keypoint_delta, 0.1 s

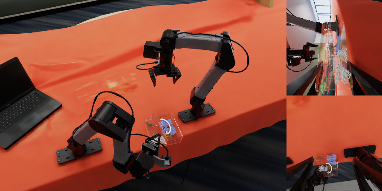R 103 694 804, 0 100 3, 98 -1 20, 98. L 67 826 554, 51 5 86, -2 100 -5, 57. Camera 872, 0 70 72, 100 0 0

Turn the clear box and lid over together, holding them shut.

R500500500 L504507498500457503500539497
